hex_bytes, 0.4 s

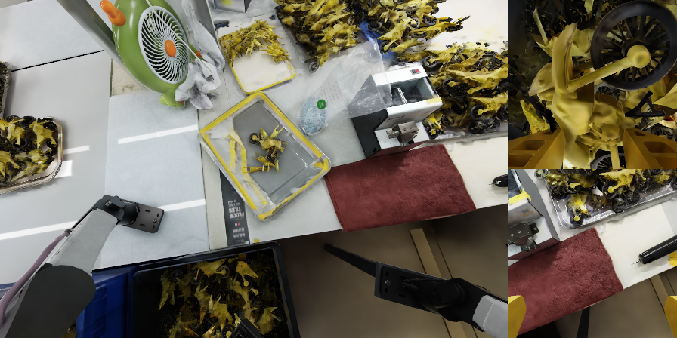R 479 237 93, 12 88 45, 97 -1 -23, 94. L -65 518 -269, 3 100 -1, -61 1 -79, 37. Camera 540, -7 96 26, 100 7 0

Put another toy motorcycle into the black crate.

80080080080080080000080D81688D800800800FFF
